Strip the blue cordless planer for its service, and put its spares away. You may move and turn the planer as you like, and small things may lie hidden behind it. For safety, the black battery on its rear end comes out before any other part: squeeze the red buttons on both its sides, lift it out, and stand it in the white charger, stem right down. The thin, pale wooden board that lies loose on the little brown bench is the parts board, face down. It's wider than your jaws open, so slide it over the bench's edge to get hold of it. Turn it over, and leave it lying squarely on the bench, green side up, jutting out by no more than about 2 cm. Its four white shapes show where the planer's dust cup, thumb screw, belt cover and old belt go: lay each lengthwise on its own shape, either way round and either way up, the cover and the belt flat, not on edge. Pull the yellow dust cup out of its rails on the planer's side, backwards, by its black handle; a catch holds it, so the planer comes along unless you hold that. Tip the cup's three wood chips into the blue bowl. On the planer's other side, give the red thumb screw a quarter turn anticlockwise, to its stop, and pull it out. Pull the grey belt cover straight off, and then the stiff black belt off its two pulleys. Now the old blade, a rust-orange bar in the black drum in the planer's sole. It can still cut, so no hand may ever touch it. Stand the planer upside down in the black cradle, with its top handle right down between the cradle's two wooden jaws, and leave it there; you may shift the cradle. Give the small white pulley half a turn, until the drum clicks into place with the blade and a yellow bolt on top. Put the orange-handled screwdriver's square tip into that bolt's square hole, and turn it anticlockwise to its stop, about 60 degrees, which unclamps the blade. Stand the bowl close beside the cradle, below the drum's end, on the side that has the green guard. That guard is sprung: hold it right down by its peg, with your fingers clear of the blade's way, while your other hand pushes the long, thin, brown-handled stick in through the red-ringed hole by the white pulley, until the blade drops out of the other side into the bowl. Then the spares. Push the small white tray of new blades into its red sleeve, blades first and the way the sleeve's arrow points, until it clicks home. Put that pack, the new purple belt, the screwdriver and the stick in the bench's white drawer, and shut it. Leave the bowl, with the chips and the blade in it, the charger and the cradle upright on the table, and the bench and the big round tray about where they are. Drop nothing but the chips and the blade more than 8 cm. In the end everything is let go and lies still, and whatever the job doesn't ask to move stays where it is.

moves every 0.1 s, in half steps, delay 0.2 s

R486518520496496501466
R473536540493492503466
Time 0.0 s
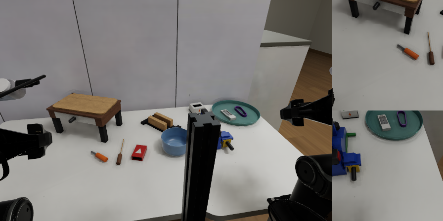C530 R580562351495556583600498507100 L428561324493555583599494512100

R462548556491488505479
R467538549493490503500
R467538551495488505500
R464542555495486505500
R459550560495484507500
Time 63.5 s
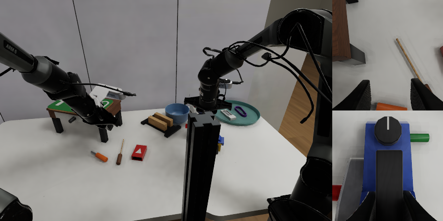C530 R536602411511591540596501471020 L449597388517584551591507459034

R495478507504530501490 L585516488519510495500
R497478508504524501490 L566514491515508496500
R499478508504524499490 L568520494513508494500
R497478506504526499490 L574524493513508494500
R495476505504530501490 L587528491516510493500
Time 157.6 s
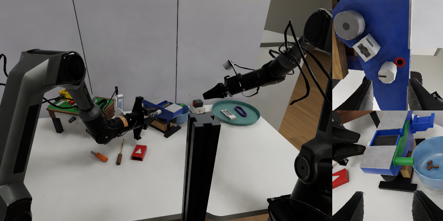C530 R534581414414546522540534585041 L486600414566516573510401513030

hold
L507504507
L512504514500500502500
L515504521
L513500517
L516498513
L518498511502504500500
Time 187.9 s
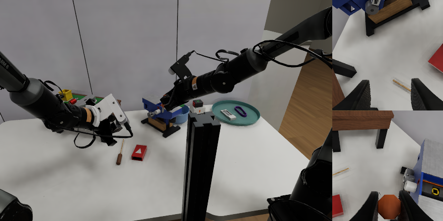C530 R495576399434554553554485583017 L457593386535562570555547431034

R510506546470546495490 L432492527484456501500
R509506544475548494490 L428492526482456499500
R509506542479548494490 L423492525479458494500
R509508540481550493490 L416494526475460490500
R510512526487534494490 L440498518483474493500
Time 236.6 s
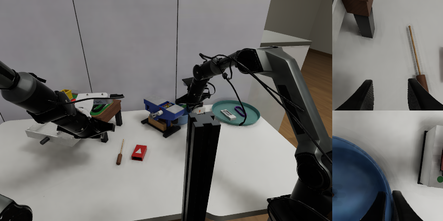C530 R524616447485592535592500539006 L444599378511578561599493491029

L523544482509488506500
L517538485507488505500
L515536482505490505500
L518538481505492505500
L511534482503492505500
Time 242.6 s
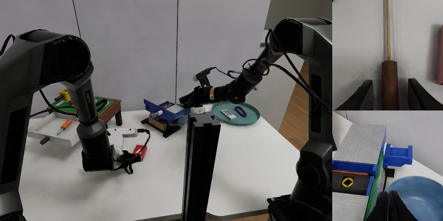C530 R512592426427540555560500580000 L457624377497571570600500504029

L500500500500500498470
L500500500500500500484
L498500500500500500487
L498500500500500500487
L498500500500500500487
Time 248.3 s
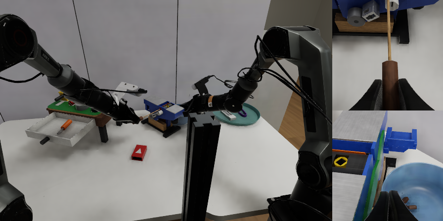C530 R512600426427541554559500580000 L472598399555570544570489430013

R496520501
R498514502
R498508502
R498502502
hold
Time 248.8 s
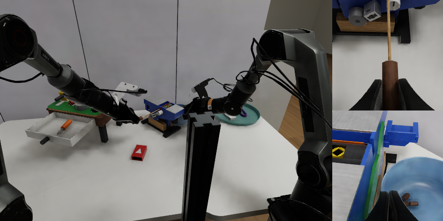C530 R512603426426541554560501580000 L472598399555571545571489430013

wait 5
L502500500
L504500503
L504500503
L504500503
L504500503
L503502505
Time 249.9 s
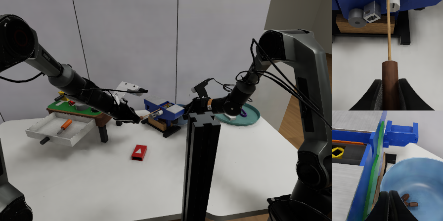C530 R511603427426540554559500580000 L472598399555571545571490430013

L507502507
L510502510
L509500508
L509500508
L508500510
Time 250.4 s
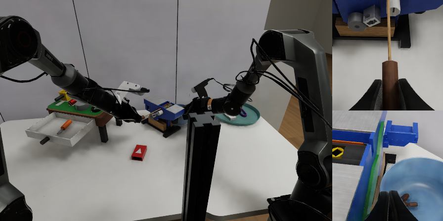C530 R512603427427541554560500580000 L474598401555571545571490430013

L507500507
L503500505
hold
hold
hold
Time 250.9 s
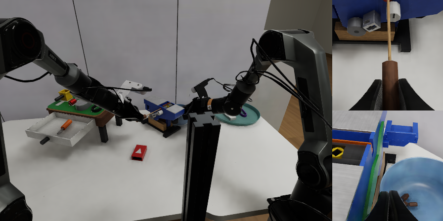C530 R512603427427541554560500580000 L475598402555571545571490430013

L507500507
L514500513
L517500517
L519500520
L519498520
L521498520
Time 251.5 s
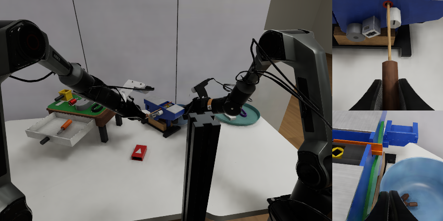C530 R512603427427541554560500580000 L477598404555571545571489430013

L519498520
L515498517
L512500514
L512500512
L512500512
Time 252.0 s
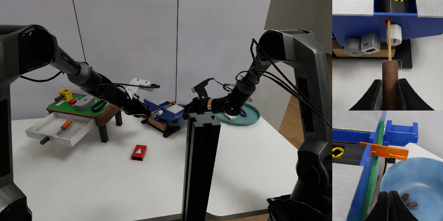C530 R512603427427541554560500580000 L481598408555571544570489430013

L512498512
L508498510
L503500505
hold
hold
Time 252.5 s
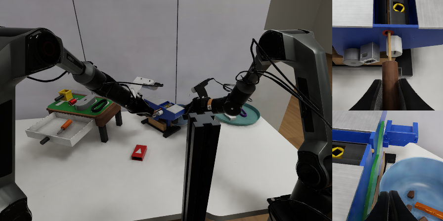C530 R512603427427541554560500580000 L483598410555571544570489430013

hold
hold
L480500484
L463502465
L450500451
L445500442
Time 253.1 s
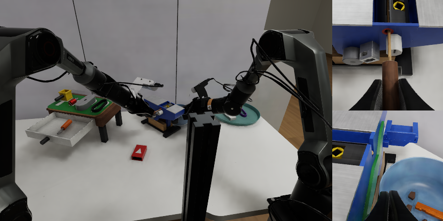C530 R512603427427541554560500580000 L483598409555571544571489430013

R500482498 L443500441
R500462498 L443498441498498500490
R501446496 L446488450492486501490
R499436494498498502500 L450478459488472500490
R499434492 L451466469484460499490
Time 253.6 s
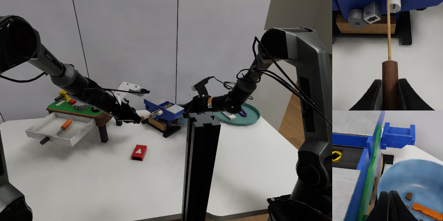C530 R512601427428542555560499580000 L472598399553572545571490431013

R501434492 L446464474484454499490
R528448501497508504540 L447466477486454500490
R557460510495518503540 L449470477488456498490
R561472511495520503539 L460478483492466499490
R569494510492520499519 L466482484494472499490
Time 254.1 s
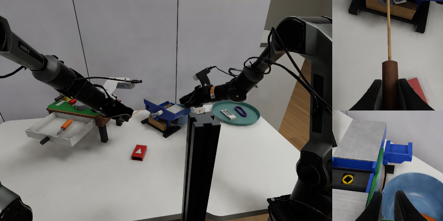C530 R513591426428543554560500580011 L463592394542576549585485450013

R572508508492520499506 L470482485494474499490
R581518510492520497500 L471482483494474499490
R564514507494516499500 L478486488496480499490
R563516509496516497500 L478486488496480499490
R565520509496518497500 L476484486496480499490
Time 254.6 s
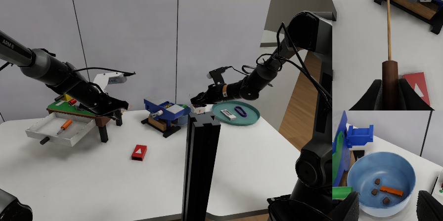C530 R529592429439548562572503569049 L456588391532579553594481472013

R575526511497520495500 L474482485496476499490
R561522509496516497500 L478488486496480499490
R563528509494516497500 L478488484496480499490
R567534510494518497500 L479488482496480499490
R578540509492522497500 L477486480496478499490
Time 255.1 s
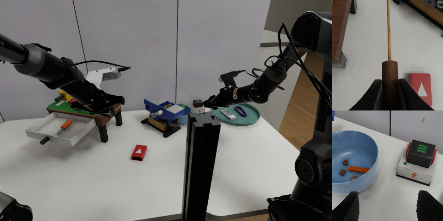C530 R543597431448553568580502560049 L452585389524580555597480486013

R562532507494518497500 L479490482496482499490
R562532507494518497500 L479490482496480499490
R565534509494518497500 L477488482496478499490
R576540509492520497500 L473486481496474501490
R562534507494516497500 L476490484496480501490
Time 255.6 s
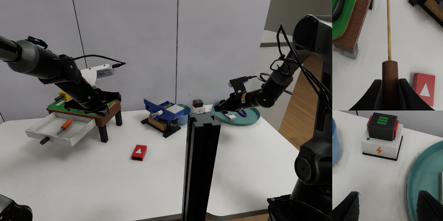C530 R555603433458557571587502550049 L448583388518581556598479499013

R561532511496516497500 L476490484496478501490
R565530513496516497500 L476486486498476502490
R576534517496520497500 L472482485498472502490
R562522517498518498500 L475484490500478502490
R536510514500510498500 L469482489500470502490
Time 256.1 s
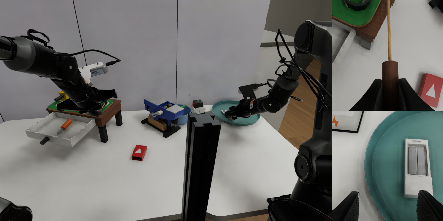C530 R570613433470564571593501538049 L443581384507583555596481518013

R514498511 L464480488500462502490
R505492509 L458482487497452504490
R503492509 L453484488497450504490
R503492509 L453490488495450505490
R501492508 L453498488493450505490
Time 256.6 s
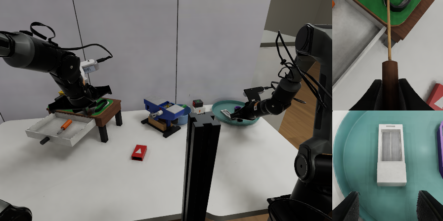C530 R576616434475566571595500532049 L437579382492585553589483541013

R501492508 L455506490491450507490
R499494506 L453512492491450507490
R497496504 L453514492490450508490
R498496502 L453516492490450508490
R498496502 L454516494490450508490
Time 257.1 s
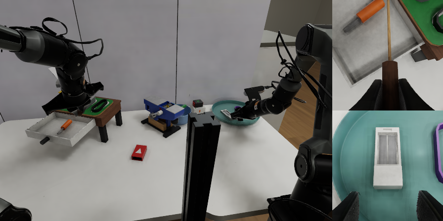C530 R577615435476565572595500532049 L429579381474586544573487567013

L454518494490450508490
L454518494490452508490
L457516492490458508490
L459514493493464507490
L469508493495476505490
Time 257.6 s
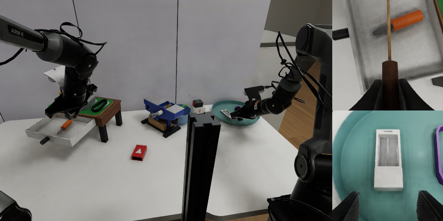C530 R577615435475564572595500532049 L422583381458587527545494589013

L473506493495480505490
L473506493495480505490
L471508493495478507490
L471508491495478507490
L471508491495478507490
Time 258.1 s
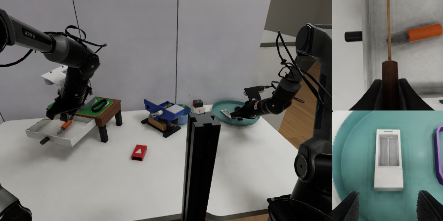C530 R576615435475564572595500532049 L418585381453586518530497595013

L477504492495484505490
L481502493497490504490
L485500493497494504490
L487498494497496504490
L487498494
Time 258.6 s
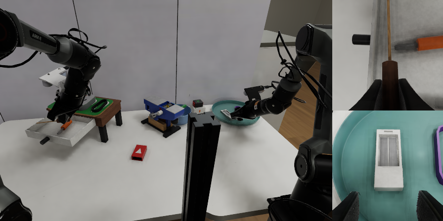C530 R576615435475564572595500532049 L416586380450586512521498598013

L487500494
L489500494
L492500497
L496500497
hold
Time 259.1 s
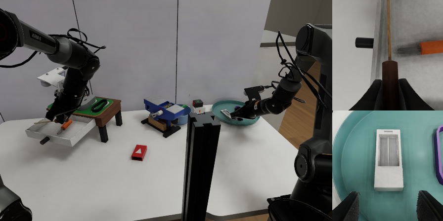C530 R576615435475564572595500532049 L414586380449585511520499598013

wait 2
L500516502
L497532504
L499530504
L501532504
L503530507
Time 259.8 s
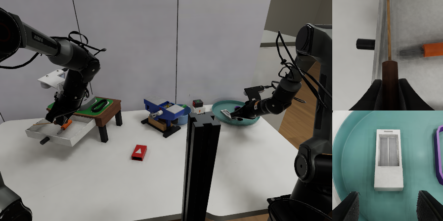C530 R576615435475564572595500532049 L414588380448585510519500598013

L503530507
L501522504
L502520502
L502520502
L504522503
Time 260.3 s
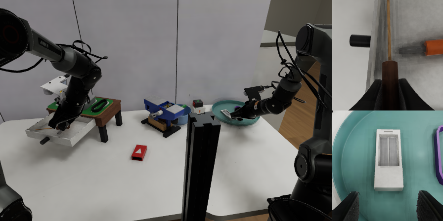C530 R576615435475564572595500532049 L414593380448585510519500598013

L504522503
L504522503
L504516503
L504510503
L502506500
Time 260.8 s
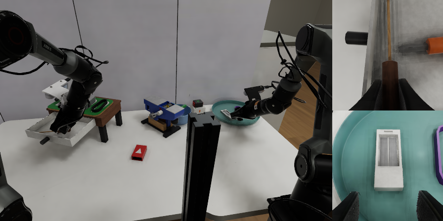C530 R576615435475564572595500532049 L413596380448585510519500598013

L502504500
L502504500
L502504500
L502504500
hold
hold
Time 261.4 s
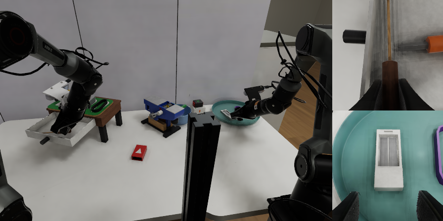C530 R576615435475564572595500532049 L414597381448585510519500598013

hold
hold
R494516521496500499496 L500500500498500502514
R487530542490500498500 L500500500500500502510
R490532537490502498500 L500498500500500502507
R487538526490500498500 L502478498
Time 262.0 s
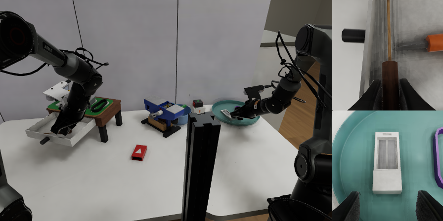C530 R577615438475564573595500532047 L414597381449585510520500598019

R491540519492500497500 L504462499
R493540519494500497500 L506452499
R494530511 L508458499
R497520506 L511464498
R500514500 L513468498501502496500
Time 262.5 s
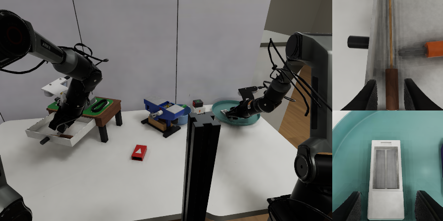C530 R574620444475566571595501532046 L413593381447584510519501598023

R500514498 L512468500
R501514496 L512468500
R501514496 L512470500
R500510498 L510472500
R500506500 L512472500
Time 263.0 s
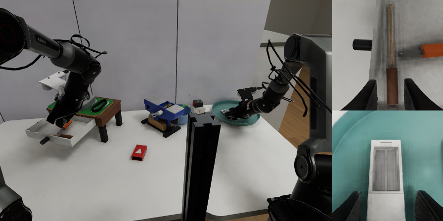C530 R574621444476567571595501532046 L413589380448585510519501598023

L510476500
L510480500
L510486500
L510490500
L510490500
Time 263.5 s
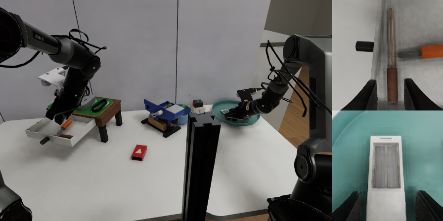C530 R574622444476568570595500532046 L414586380447585509519501598023

L510490500
L508492499
L506494501
hold
hold
